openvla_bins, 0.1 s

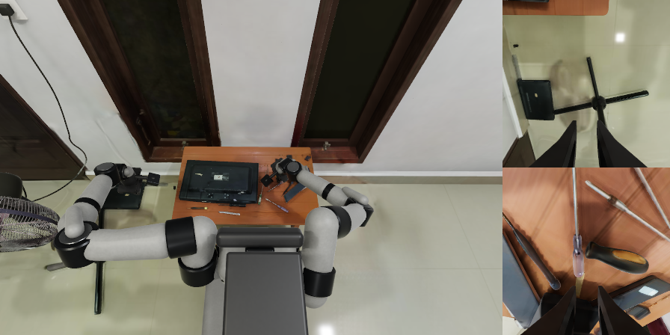R 150 42 1325, 11 37 92, -57 -74 36, 18. L -445 92 1091, -1 54 84, 0 84 -54, 17. Camera 1191, 1 -54 -84

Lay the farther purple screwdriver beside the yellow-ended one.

129 128 129 128 128 128 57 128 128 128 128 128 128 50
